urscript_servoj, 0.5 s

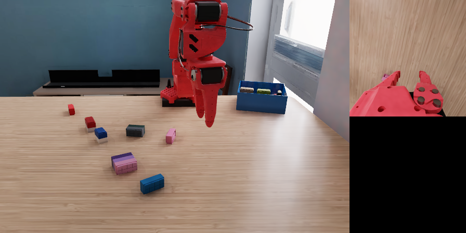R joints -6 19 -14 86 10, 231 25 66, -1 0 -100, 97 24 -1, 33. Camera 653 -26 238, -92 1 -38, 1 100 0
servoj([-0.1059, 0.3322, -0.2521, 1.5032, 0.1800])
rq_move(183)

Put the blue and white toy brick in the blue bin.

servoj([0.5518, 0.4754, -0.4103, 1.5115, 1.0445])
rq_move(177)
